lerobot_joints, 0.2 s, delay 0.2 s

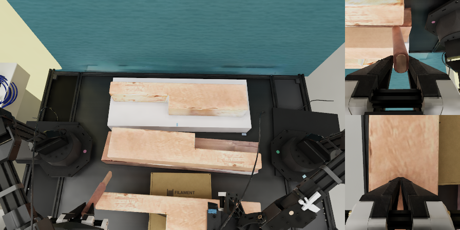R joints 45 2 17 -25 51 55, -227 -87 158, 1 50 -87, 100 -4 -1, 0. L joints -60 4 6 20 111 34, -203 264 231, 60 -1 -80, 2 100 0, 18. Camera -182 29 915, 35 1 -94, 2 -100 0
{"right_j1.pos": 45.4, "right_j2.pos": 1.9, "right_j3.pos": 17.5, "right_j4.pos": -24.8, "right_j5.pos": 51.2, "right_j6.pos": 55.0, "right_grip.pos": 0, "left_j1.pos": -59.9, "left_j2.pos": 4.0, "left_j3.pos": 6.1, "left_j4.pos": 19.6, "left_j5.pos": 111.4, "left_j6.pos": 34.4, "left_grip.pos": 31}

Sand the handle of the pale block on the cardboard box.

{"right_j1.pos": 45.5, "right_j2.pos": 2.6, "right_j3.pos": 18.7, "right_j4.pos": -24.2, "right_j5.pos": 51.5, "right_j6.pos": 54.9, "right_grip.pos": 0, "left_j1.pos": -60.1, "left_j2.pos": 4.3, "left_j3.pos": 6.2, "left_j4.pos": 19.5, "left_j5.pos": 111.3, "left_j6.pos": 34.6, "left_grip.pos": 0}
